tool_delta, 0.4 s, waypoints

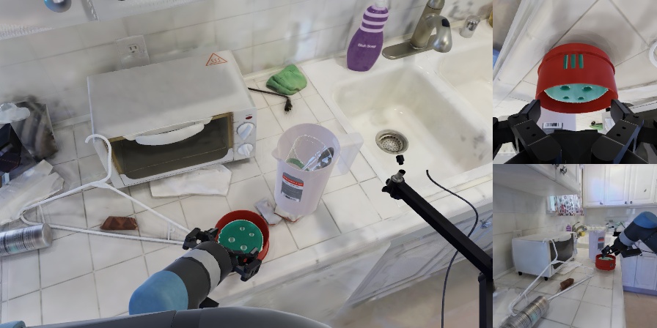R -23 718 314, 34 70 63, -88 0 47, 85. Camera 812, 0 81 58, 100 0 0

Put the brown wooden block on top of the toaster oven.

R500545426502500502501
